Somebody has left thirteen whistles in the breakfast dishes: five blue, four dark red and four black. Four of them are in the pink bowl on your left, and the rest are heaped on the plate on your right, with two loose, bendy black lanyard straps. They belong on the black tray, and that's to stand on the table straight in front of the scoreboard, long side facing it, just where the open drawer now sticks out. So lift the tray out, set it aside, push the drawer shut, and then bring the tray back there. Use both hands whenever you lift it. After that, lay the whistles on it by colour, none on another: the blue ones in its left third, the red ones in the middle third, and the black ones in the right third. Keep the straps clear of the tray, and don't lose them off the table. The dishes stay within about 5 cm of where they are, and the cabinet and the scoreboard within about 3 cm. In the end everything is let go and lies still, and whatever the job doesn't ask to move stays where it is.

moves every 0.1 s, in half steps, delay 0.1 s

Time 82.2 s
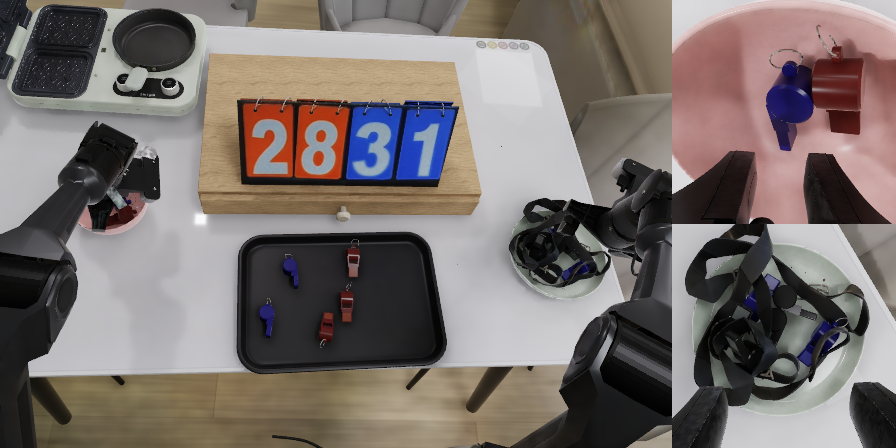C561 R622683349514596525588500452057 L418706370464592515510520402022

R517520511490452491471
R521526513489438489490
R523528513487428487500
R521528511485426489500
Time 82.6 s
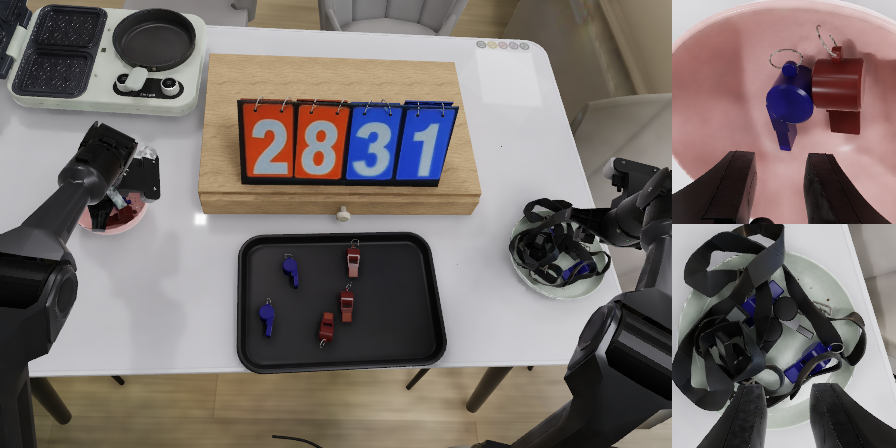C561 R626686351512596525597494477021 L418706370464592515510520402022

R522526509483424489500
R520526507483424489500
R518528505483424489500
R516530505482424491500
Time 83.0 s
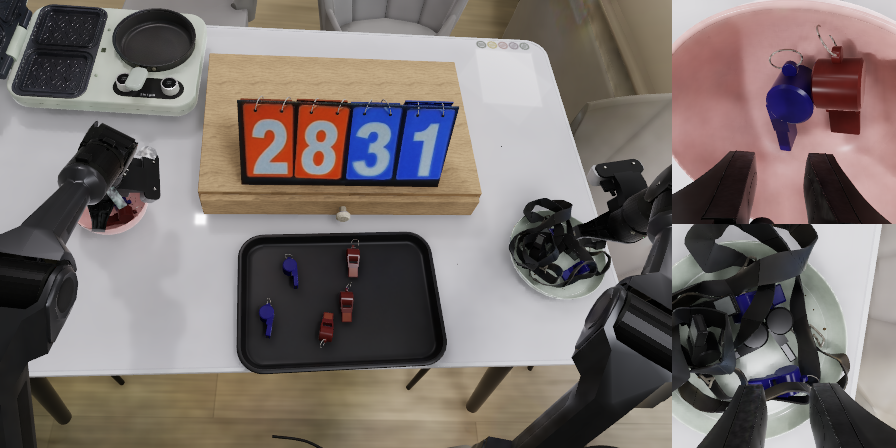C561 R631692354508597522597487521021 L418706370464592515510520402022

R510536505482436495500
R506540500482450499500
R498550496482472507500
R494560494481486511500
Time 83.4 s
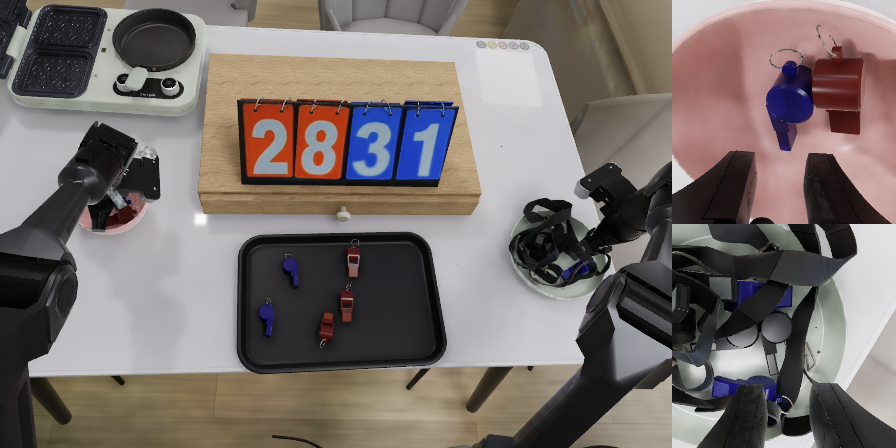C561 R634700357505599517584487553021 L418706370464592515510520402022

R490540491485496509500
R489514489490498505500
R489492489496498504500
R489484489
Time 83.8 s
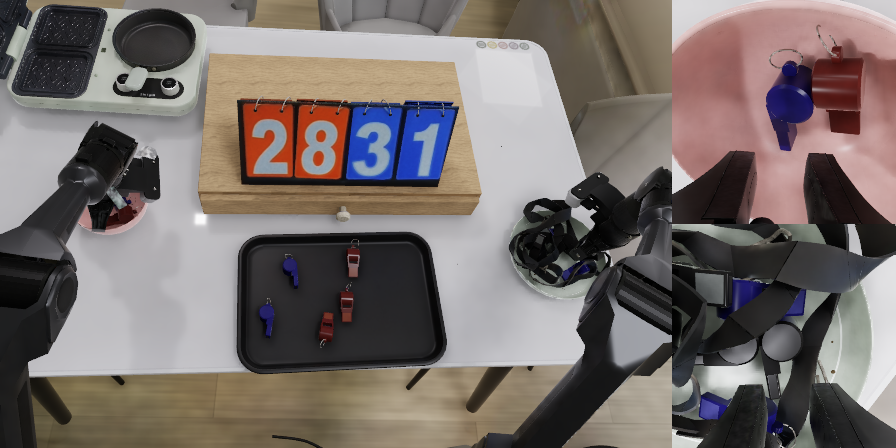C561 R634708357501599511582492556021 L418706370464592515510520402022

R487486489
R489486489
R489486489
R490488493
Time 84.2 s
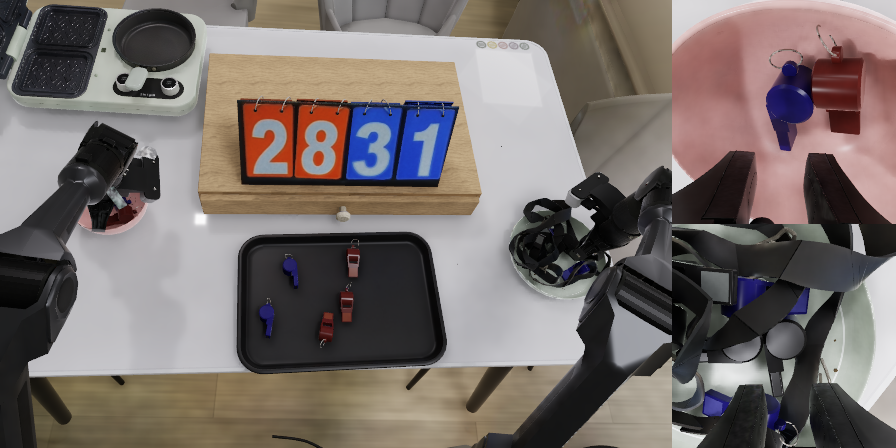C561 R634707357501599511582493557021 L418706370464592515510520402022

R494494496
R496500496
R496504498
R496504498
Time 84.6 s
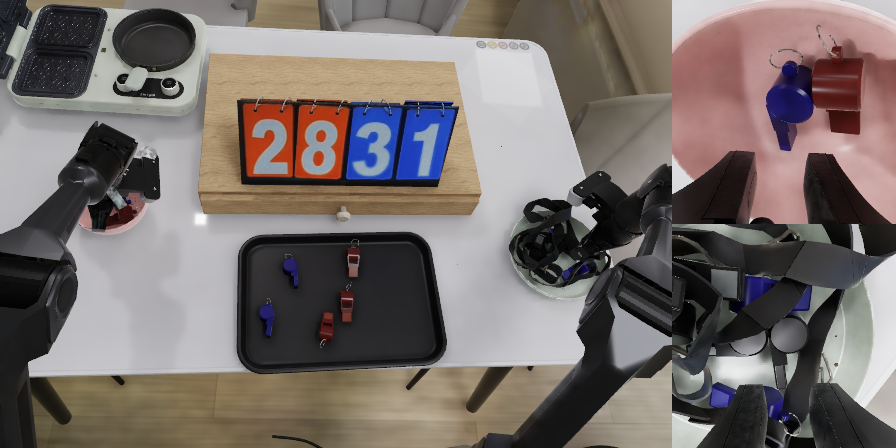C561 R633706356501599511582493557021 L418706370464592515510520402022

R498502498
hold
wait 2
R496508502 L498508500
R494516502 L494516500
